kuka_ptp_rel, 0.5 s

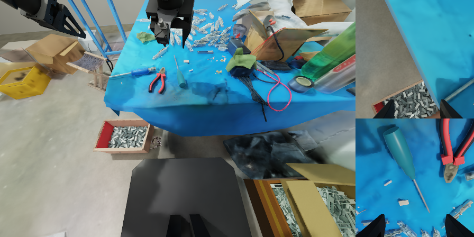R joints -123 -1 112 -81 -5 74 -17, 571 32 151, 25 -5 -97, 18 98 0, 55. L joints 92 -63 -79 86 90 -3 -70, 644 362 155, 48 -22 -85, -43 -90 0, 42. Torso joints 254. Base. Camera 219 25 306, 48 0 -88, -2 -100 -1

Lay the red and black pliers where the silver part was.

END
